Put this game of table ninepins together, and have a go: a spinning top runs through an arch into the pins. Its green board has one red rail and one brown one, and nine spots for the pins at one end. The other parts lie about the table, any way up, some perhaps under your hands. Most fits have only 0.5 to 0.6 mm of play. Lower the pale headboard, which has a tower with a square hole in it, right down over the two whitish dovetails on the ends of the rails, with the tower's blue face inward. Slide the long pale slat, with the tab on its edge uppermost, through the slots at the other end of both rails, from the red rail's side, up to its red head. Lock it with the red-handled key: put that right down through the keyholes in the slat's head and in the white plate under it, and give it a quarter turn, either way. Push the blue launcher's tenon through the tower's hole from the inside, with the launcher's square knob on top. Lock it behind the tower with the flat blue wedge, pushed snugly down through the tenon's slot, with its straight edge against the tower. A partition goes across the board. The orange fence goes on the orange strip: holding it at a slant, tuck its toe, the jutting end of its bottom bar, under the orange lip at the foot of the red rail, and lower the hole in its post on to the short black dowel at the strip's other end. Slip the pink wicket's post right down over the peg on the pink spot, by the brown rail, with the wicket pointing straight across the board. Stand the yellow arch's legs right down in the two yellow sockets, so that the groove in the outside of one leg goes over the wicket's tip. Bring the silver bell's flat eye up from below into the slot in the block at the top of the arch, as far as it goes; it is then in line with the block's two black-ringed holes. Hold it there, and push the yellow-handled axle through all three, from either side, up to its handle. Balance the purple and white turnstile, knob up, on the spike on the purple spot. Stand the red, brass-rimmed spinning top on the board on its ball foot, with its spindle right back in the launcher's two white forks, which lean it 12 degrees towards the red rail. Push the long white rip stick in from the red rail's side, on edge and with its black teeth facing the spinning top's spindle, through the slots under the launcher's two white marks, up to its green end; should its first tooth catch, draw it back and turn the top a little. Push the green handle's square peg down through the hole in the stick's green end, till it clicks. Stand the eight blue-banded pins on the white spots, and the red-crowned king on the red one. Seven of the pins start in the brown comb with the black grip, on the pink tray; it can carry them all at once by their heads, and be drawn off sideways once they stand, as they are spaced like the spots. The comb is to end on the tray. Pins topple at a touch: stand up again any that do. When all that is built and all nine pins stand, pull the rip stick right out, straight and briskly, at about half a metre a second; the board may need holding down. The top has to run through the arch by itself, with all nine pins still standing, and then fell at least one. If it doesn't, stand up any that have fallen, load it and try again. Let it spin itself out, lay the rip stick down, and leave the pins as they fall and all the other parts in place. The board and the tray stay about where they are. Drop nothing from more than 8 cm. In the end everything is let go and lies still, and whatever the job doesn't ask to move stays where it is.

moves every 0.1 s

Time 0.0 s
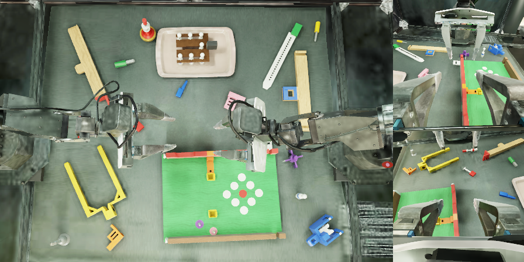C579 R513677278419559501495494400052 L492667281596528499498508600050

R501490512497510498500 L501497499509503507500
R501480524493519496500 L502493499519507513500
R505470531490526495500 L500489499525511517500
R510466531487530493500 L497487500526512519500
